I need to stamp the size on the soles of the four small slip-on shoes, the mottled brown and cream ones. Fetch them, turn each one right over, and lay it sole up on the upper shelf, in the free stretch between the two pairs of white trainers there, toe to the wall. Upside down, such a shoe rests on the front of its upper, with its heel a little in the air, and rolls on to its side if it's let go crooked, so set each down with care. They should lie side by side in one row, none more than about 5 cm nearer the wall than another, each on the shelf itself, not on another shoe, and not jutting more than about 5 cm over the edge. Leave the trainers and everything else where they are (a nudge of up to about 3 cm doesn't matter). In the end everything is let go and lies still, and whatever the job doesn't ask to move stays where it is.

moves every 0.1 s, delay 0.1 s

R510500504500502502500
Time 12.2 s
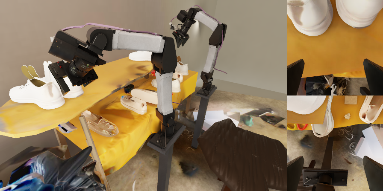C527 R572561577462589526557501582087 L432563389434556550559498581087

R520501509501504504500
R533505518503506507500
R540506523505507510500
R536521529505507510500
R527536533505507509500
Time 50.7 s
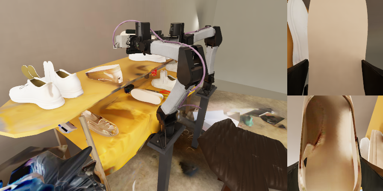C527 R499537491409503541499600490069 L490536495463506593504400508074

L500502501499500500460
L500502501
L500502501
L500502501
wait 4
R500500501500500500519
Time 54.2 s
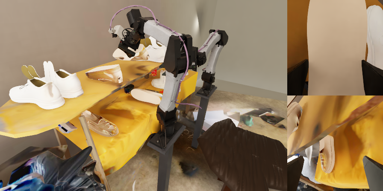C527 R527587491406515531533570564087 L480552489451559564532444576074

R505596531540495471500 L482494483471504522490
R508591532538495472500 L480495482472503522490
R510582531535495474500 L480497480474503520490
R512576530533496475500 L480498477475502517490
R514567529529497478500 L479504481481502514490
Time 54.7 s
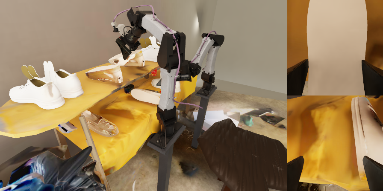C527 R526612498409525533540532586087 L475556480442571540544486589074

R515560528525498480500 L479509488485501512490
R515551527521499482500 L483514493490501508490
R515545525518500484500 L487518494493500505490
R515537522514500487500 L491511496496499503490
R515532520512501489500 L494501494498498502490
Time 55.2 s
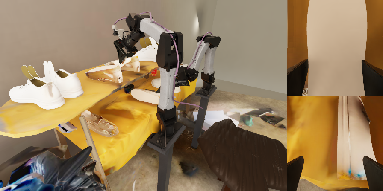C527 R526621501411530534539514591087 L470563479438571533548501588074

R515528520510502491500 L495494494500498503490
R514528519509502491500 L495494494500498503490
R515528520509503491500 L495494494500498503490
R515528520509503491500 L496494495501498502490
R512522516507502493500 L496494495501498502490
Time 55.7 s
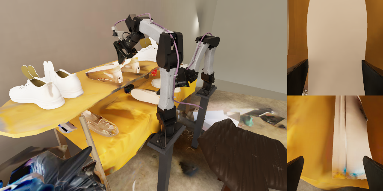C527 R528626503412532535539507592087 L469563478437571532548503588074

R507511510504502496500 L498495497
R503504506502502498500 L500495498
R502501504 L501495499
R501500503 L501496499
L501498500
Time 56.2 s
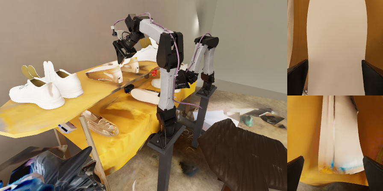C527 R530629506414534537540502592087 L468562478436570531547504588074

hold
hold
hold
hold
hold
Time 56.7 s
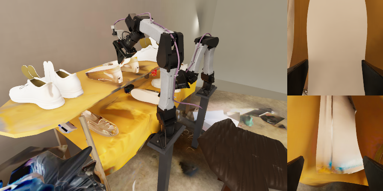C527 R530629506414535538540501591087 L468562478436570531547503588074

R499499499 L500503501
R499499499 L500506501
R499499499 L501507500
R499499499 L501509498
L501510499
L501508499
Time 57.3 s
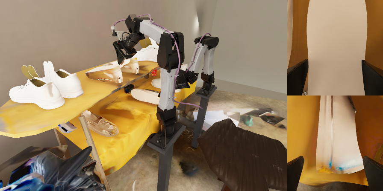C527 R530629506414535538541501591087 L468563478435569532547503588074

L501509499
L501510500
L501508499
L501509499
L501509499
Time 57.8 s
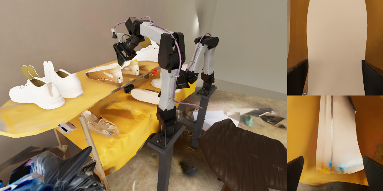C527 R530629506414535538541501591087 L468566478435569532547503588074

L501508499
L501509499
L501510500
L501510499
L501512499
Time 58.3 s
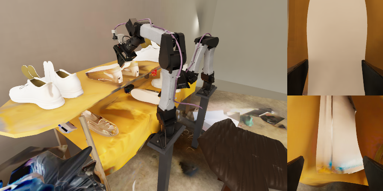C527 R530629506414535538541501591087 L468568478435568533547502588074

L501515499
L501515500497500498490
L501518500497500498490
L500520500497500498490
L500500500500500500490
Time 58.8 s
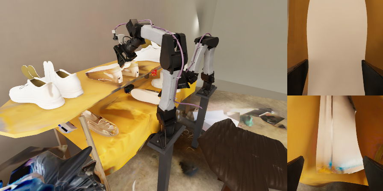C527 R530629506414535538541501591087 L468568477433566535547501588074

L500500500500500500490
hold
hold
R494503501503501498500 L500501500500500500515
R488508502506502496500 L500501500500500500515
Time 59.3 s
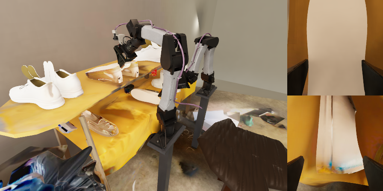C527 R529629506414534538541502591087 L468568477433566535547500588074

R484513507509502494500 L500501500499500500513
R485517512511502493500 L501504500
R490515515509502494500 L507498498
R493511514505501496500 L514490495
R497507513503500498500 L520478491
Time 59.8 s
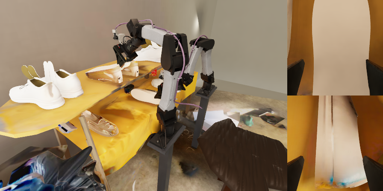C527 R524634509417536544544493589087 L469567475433567532546503589087

R498507512502499498500 L524467492503500501500
R501509508502497497500 L519469495505500501500
R500514507499497498500 L517471496505499501500
R500517506496496498500 L516478496503499500500
R502520507496496497500 L515483498
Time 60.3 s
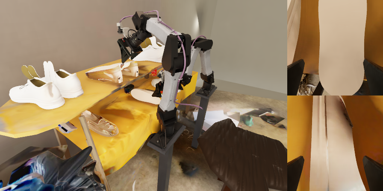C527 R520632512416532544546498589087 L477558471433567533547503588087

R501521506495496497500 L512484499503499500500
R499520504494496498500 L510486499
R499521504494496498500 L509488500
R502518502495496497500 L507491501
R503517500497496496500 L505494502
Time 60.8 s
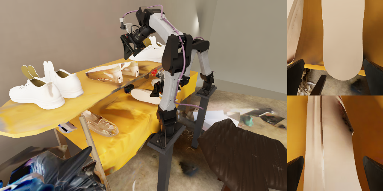C527 R517635515415533541545506589087 L480553469433566533546502589087

R502516500498496497500 L504496502
R500516501498497497500 L503498503
R499516501499497497500 L504498503
R498513500499497497500 L503498502
R498510498499497498500 L501499502
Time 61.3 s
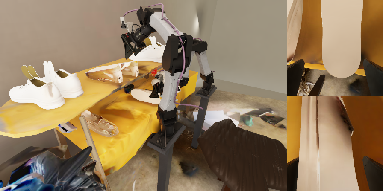C527 R516638516415535540545507589087 L481552470433566534546501589087

R498506497499497499500
R499505497499498499460
R499505498499498499460
R500505498499498498460
R500506498500498498460
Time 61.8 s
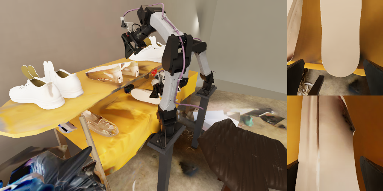C527 R515639516415535539544508589077 L481552470433566534546500589087

R500505498500498498460
R501505499
R501505499
R501505500
R501505500
R501505500
R501505500
R501504499
R501504500
R501504500
R505500497500499500490 L502493501504503500500
R509495495501499501490 L505485503508506499500
R514491493501499502490 L509473505515511498500
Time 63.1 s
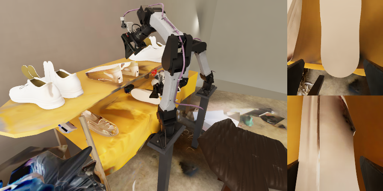C527 R515639516415535539544508590077 L481552470433566535546500589087

R518488492501499503490 L512461505521515497500
R523483488500498504490 L517454503527519496500
R525478486499498506490 L523452504530522496500
R527471482496497508490 L531462505530526494500
R528465480494497511490 L537477506528528491500
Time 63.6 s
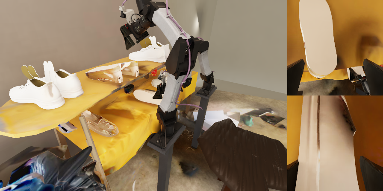C527 R522639512413535534539507592077 L484536473442550564559472575087

R534456474490495515490 L542494506525530488500
R539451471487494516490 L544502508524532486500
R548448468484493517490 L547505505524533484500
R552446467482492519490 L549505502524533484500
R555446469480491519490 L551507498522534483500
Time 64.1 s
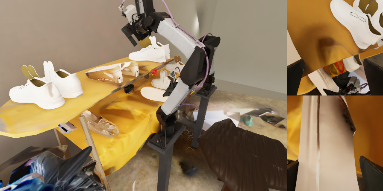C527 R538626498405527516522523595077 L494529475469522593574445538087

R554446473479491519490 L550510494520534482500
R546439482478493519490 L547513491516533483500
R539435489478495519490 L544516489511531482500
R527428502477498519490 L540517488507529483500
R519426511478499519490 L536518487505526484500
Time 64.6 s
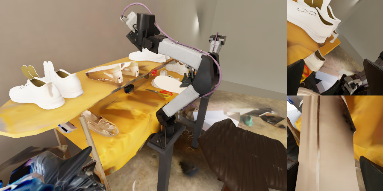C527 R558600484400501490492553584077 L509528475509490599573433486087

R512423519479500519490 L532519487502524485500
R510424519481499519490 L529520487500522485500
R507425514484497519490 L527519489498520486500
R505421507485495519490 L524520491497518485500
R502420498485492518490 L521519492496516487500
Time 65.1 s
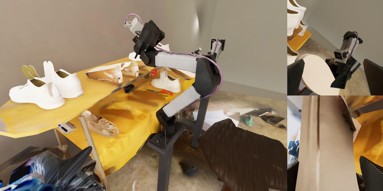C527 R560572490403476494479570568077 L521529470534476591563434459087

R502422493486490518490 L519519494495515487500
R501435489489489515490 L515519496494513488500
R502442487490489513490 L513518497495511489500
R503452488492490511490 L510516497495508491500
R504460490493491510490 L508514497495507492500
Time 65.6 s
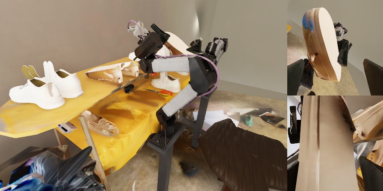C527 R558551488408461491463573557077 L527531469545472585551430450087

R506470494494493508490 L505513498496505494500
R507476497495494506490 L503512499496503495500
R507479500495496505490 L502512500496502496500
R507479501495497505490 L501511500497501497500
R507478503494497505490 L501511499497501498500
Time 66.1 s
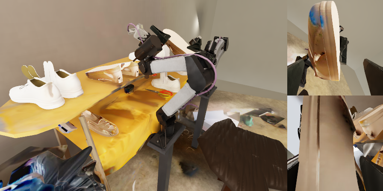C527 R557549485409460488460573556077 L528532469547471583546428449087

R507479502495497505490 L501511499497501498500
R507482503495497505490 L501508499
R505488502497498503490 L502504499
R503494501 L501502499
R501497501
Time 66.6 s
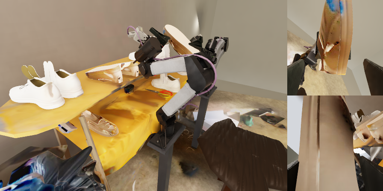C527 R559544485411456487456573552077 L528535469547473584544425451087

hold
hold
hold
L505500504502500500500
L510500509503501500500
L517498519505501500500
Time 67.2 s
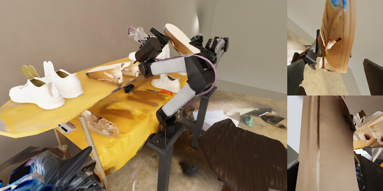C527 R559543486412455487455573551077 L529535469549473583543424450087

L519495526507499500500
L517491529508496502500
L513485529509494504500
L510480528509492505500
L507477525509492505500
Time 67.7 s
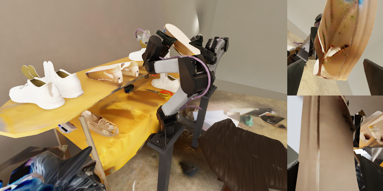C527 R559544486411455487456573551077 L540537479553473580536421450087

L504479520509493505500
L502481518508494504500
L501484516506495503500
L502485514504495502500
L501485512504496502500
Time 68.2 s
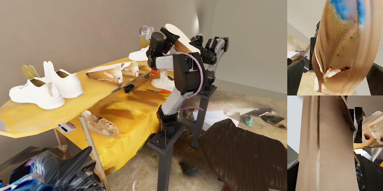C527 R559544486411455487456573551077 L543536484551471581539424448087

L500484509505496502500
L500484509505497502500
L502485509504497502500
L503485510504498502500
L501486508504498502500
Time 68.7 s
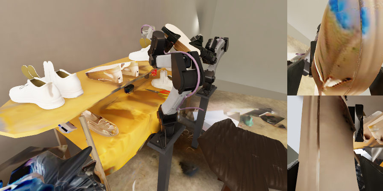C527 R559544486411455487456573551077 L545534487551471581540425448087

L499486506504497502500
L498487504503497502500
L498486503504498502500
L498485502504498502500
L499486502504498502460
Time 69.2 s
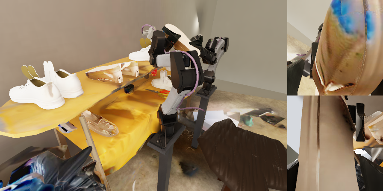C527 R559544486411455487456573551077 L545534488550471582541425448087

L499489502503499501460
L499495502501499501460
R500501499500500500460 L499496502501499500460
R500501499500500500460 L499497501501500500460
R500502498500500500460 L499497500501500500460
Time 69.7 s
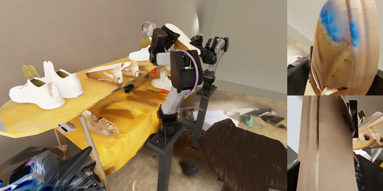C527 R559543486411455488456574551075 L545532489550470581543427447069

R500501498 L499497500
L500498499
L500498499
L499498499
hold
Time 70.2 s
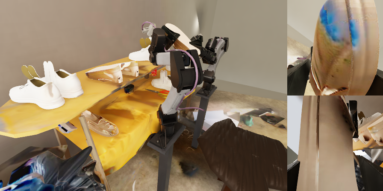C527 R559543486412455488456573552075 L545532489550470581543427447069

hold
R500501500500500500514
R501501500500500500513
R500501500500500500511
R499505498 L501500499500500499460
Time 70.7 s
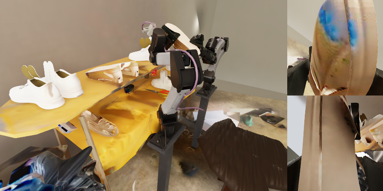C527 R559542487412453489455574550086 L545531489550469581543427446070

R499505498 L501500499500500500460
R499505499 L500500500500500500460
R499504499
R499505499
R500503499 L491497497
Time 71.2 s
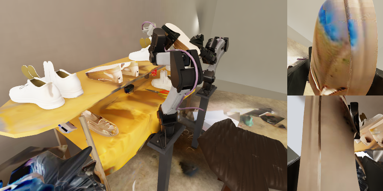C527 R559542487412454489455574550086 L545531489550469581543428446070

R500503499 L481493494
R500503500 L465487489
R499503500 L455483485
R499502500 L445486484494501499490
R500502500 L441493484488502498490
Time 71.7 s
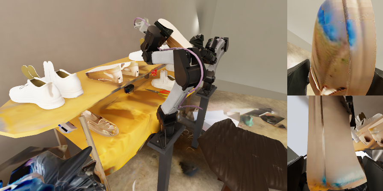C527 R559543486412454489455574551086 L532525485547466581548432444070

L437502490481500497490
R500502500 L433508496475498495490
R500502499 L436512512475496490490
R500502499 L441512525481494489490
R500497502502501499500 L452514539486492488490
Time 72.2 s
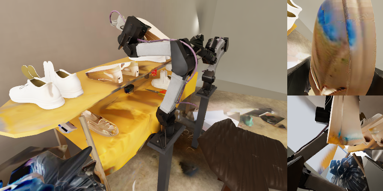C527 R559543486412454489455573551086 L502524485538484591543416467070

R501492505504502498500 L458514548489488488490
R501480510507505497500 L466512548490486489490
R503463516507507498500 L475510546491486490490
R501452522510511497500 L483506536492488492490
R497451525513513495500 L488502529493490492490
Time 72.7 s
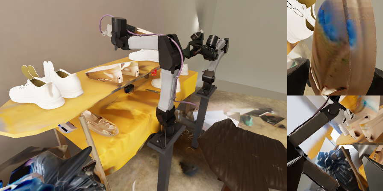C527 R559542487408464485463568564086 L488529502523497597524403491070

R492451527517515493500 L492500521495493494490
R487454528519517492500 L496500516496495495490
R481456528521518490500 L499501510497498496490
R476461527524518489500 L501502506498500497490
R471465524524517489500 L502502504
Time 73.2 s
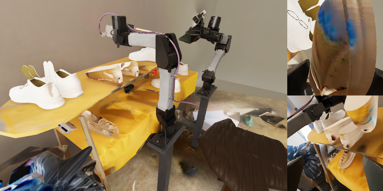C527 R554526495401486492487543589086 L484529508514501599519402499070

R467468521523517489500 L503503504
R466474516521515490500 L503503503
R465479513519513491500 L503503503
R469484511516511492500 L504502503
R472485510514510494500 L503501502
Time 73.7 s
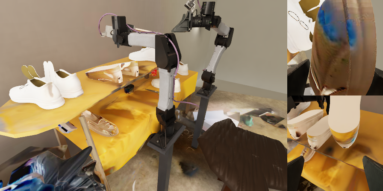C527 R539522497400507505506510599086 L484530509514502599517401500070

R479484509510509497500 L502500500
R482486509507508498500
R489489510504507500500
R495489512501507502500
R499489512500506502500
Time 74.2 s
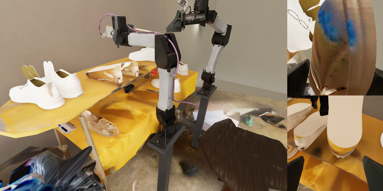C527 R533521496401512509509499600086 L485530510514502599516401500070

R499489512499506503500
R499489511498506503500
R498490510498506502500
R498491508498505502500
R499495506499503501500
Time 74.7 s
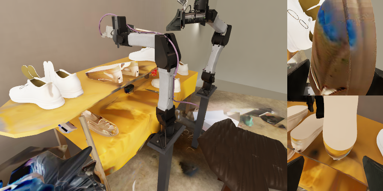C527 R533518498401510513513498599086 L485530510515502599516401500070

R500500503
hold
hold
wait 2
R496499500499499500500
R493498501498499500500
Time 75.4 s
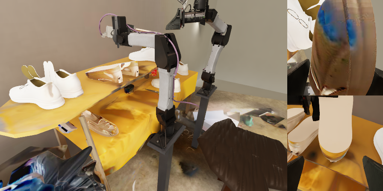C527 R532518500402509515515499599086 L485530510515502599516401500070

R484510502497499499500
R478523500497498499500
R481524496498496499500
R476528494500495497500
R471523495499495498500
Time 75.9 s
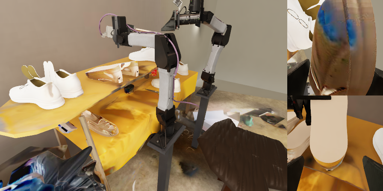C527 R526521503402509518519502598086 L485530510515502599516401500070

R476519495499495498500
R476519493500495496500
R476513493500495497500
R478507494500496499500
R483501494499495501500
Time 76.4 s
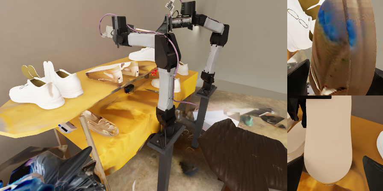C527 R515527504403513518519501598086 L485530510515502599516401500070

R487496495499495502500
R487496496499496502500
R488498496499496502500
R488501495500496501500
R491501495500496501500
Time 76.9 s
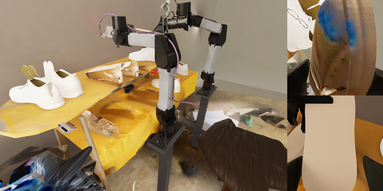C527 R511527505402512517518502598086 L485530510515502599516401500070

R491501495500497501500
R491501495500497501500
R491502496500497501500
R494500496500497501500
R497499495500497501500
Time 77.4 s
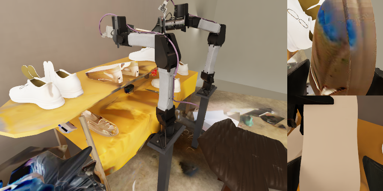C527 R508529505402512517518502598086 L485530510515502599516401500070

R498498495500497501500
R498498495500497501500
R498499495500497501460
R498499495500497501460
R498499496500498501460
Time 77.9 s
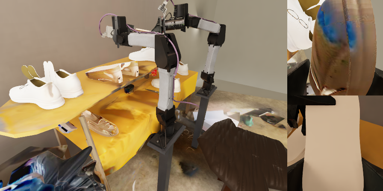C527 R508529504402512516516503599069 L485530510515502599516401500070

R498499497500498501460
R498500497500498500460
R499500497
R499500497
R499500497
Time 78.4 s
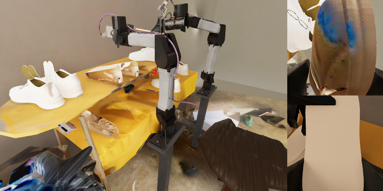C527 R508529504402512515516503599069 L485530509514502599517401500070

R499500497
R500500497
R500500498
R500500498
R500500498
R500500498
R500500498
R500500498
hold
L501500500500500500518
L502500500500500500518
L501500500500500500515
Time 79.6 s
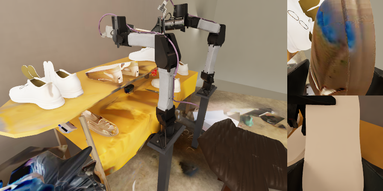C527 R507529504402513514514502599069 L485530509514502599516401500079

R503495505500503502490
R504494506500503502490
R504494506500503502490
R504494506500503502490
R504495505500503502490
R503495505
R504496505 L497500493
R504497504 L492500485
